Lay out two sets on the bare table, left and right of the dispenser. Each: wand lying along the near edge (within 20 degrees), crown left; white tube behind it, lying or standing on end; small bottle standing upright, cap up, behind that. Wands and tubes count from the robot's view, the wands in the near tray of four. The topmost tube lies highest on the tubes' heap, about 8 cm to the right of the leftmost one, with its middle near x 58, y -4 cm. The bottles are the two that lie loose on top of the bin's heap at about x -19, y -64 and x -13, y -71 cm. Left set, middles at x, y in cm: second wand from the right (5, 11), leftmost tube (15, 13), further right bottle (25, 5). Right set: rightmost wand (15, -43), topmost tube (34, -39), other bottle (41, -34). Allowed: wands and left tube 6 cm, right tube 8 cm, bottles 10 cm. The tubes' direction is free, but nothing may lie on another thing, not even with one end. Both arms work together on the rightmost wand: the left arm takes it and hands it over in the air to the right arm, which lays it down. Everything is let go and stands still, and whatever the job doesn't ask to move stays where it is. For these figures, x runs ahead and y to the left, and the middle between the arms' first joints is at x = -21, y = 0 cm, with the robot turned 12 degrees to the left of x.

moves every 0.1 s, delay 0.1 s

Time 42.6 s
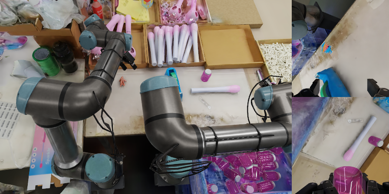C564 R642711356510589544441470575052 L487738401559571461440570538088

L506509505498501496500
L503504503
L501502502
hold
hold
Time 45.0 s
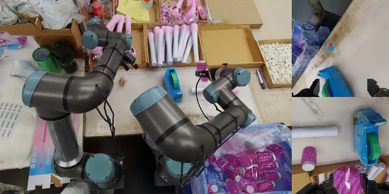C564 R577743403471578556404477483052 L489741403562567459444574537088

R388531507513466496490
R362534495516458496490
R395525492513468497490
R377527480515463497490
R373526470517462498490
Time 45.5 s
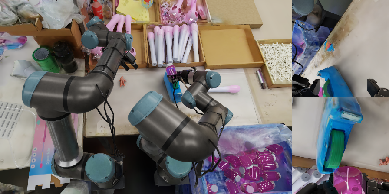C564 R539753404453571552418487444052 L489741403562567459444574537088

R399521473513470499490
R406518469513472499490
R429513473510478499490
R451509480507485500490
R470505487504490500490
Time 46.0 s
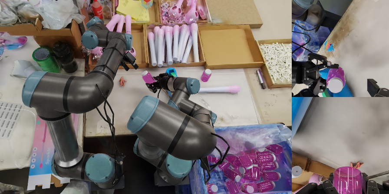C564 R509759397439565544440498420052 L489741403562567459444574537088

R484503492502495500490
R492502496
R496501498
R498500499
hold
